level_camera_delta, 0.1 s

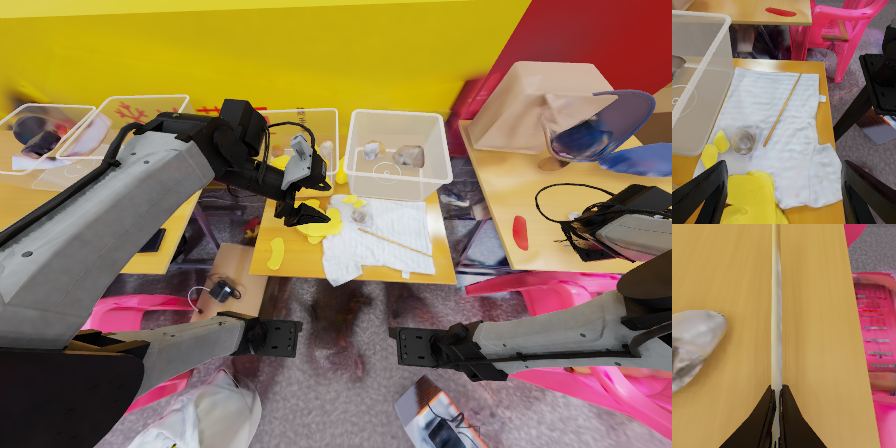R 652 491 169, 75 66 4, 4 1 -100, 5. L -36 328 213, 81 58 -1, -1 -1 -100, 75. Camera 509, -3 90 44, 100 4 0

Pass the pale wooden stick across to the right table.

R505516491497504500495 L500500500500500500501
